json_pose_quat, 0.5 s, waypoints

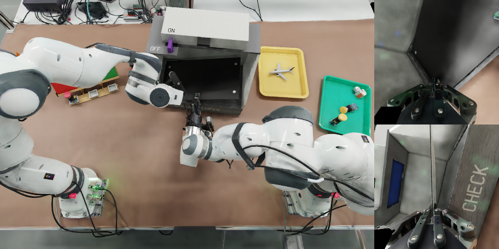R 405 -25 116, 99 -12 1, -2 -25 -97, 4. L 448 143 92, 56 6 -82, -70 -50 -51, 0. Camera -88 16 1042, 35 1 -94, 0 -100 -1
{"right": {"position": [0.405, -0.025, 0.116], "rotation": [0.400, -0.528, 0.466, -0.586], "gripper": 0.004}, "left": {"position": [0.448, 0.143, 0.092], "rotation": [0.173, -0.831, 0.471, -0.240], "gripper": 0.000}}

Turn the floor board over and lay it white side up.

{"right": {"position": [0.405, -0.027, 0.116], "rotation": [0.397, -0.531, 0.467, -0.585], "gripper": 0.000}, "left": {"position": [0.428, 0.143, 0.142], "rotation": [0.166, -0.837, 0.472, -0.221]}}
